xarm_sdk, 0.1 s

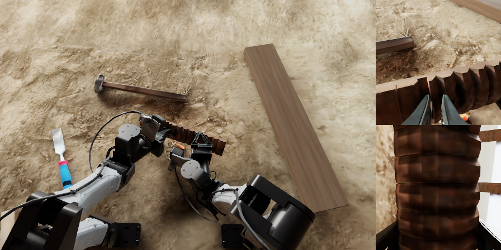R 299 -58 77, 94 4 -34, 34 -9 94, 72. L 329 56 103, 67 -58 -47, -58 -80 15, 14. Camera 27 -22 853, 40 0 -92, 1 -100 0
right.set_servo_cartesian([299.0, -57.9, 76.6, 109.8, -5.4, 90.2])
right.set_gripper_position(622)
left.set_servo_cartesian([329.4, 56.4, 102.8, 162.7, -60.3, -21.0])
left.set_gripper_position(118)

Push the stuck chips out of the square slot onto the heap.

right.set_servo_cartesian([298.7, -57.9, 76.3, 110.0, -5.3, 90.0])
right.set_gripper_position(473)
left.set_servo_cartesian([323.8, 59.5, 97.7, 164.0, -65.3, -22.1])
left.set_gripper_position(114)
